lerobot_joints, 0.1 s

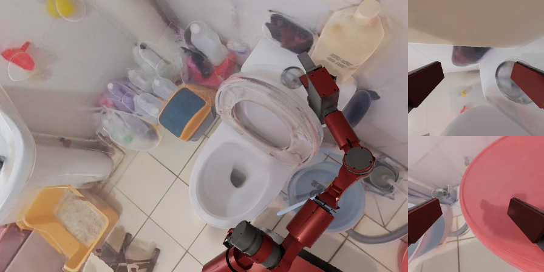R joints 82 -84 -67 -125 24 70 15, 388 -423 270, 78 0 -62, -32 -86 -40, 92. L joints -31 108 100 -30 -130 60 9, 827 376 729, 64 70 -31, -17 -27 -95, 92. Camera 535 352 1466, -1 26 -97, 46 -86 -23
{"right_j1.pos": 82.1, "right_j2.pos": -84.3, "right_j3.pos": -66.5, "right_j4.pos": -125.3, "right_j5.pos": 24.1, "right_j6.pos": 70.3, "right_j7.pos": 14.8, "right_grip.pos": 100, "left_j1.pos": -31.4, "left_j2.pos": 108.2, "left_j3.pos": 100.3, "left_j4.pos": -29.9, "left_j5.pos": -130.1, "left_j6.pos": 60.4, "left_j7.pos": 9.4, "left_grip.pos": 100}

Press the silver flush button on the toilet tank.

{"right_j1.pos": 82.1, "right_j2.pos": -84.3, "right_j3.pos": -66.5, "right_j4.pos": -125.3, "right_j5.pos": 24.1, "right_j6.pos": 70.3, "right_j7.pos": 14.8, "right_grip.pos": 100, "left_j1.pos": -31.7, "left_j2.pos": 108.4, "left_j3.pos": 99.2, "left_j4.pos": -29.4, "left_j5.pos": -129.4, "left_j6.pos": 61.1, "left_j7.pos": 8.2, "left_grip.pos": 100}
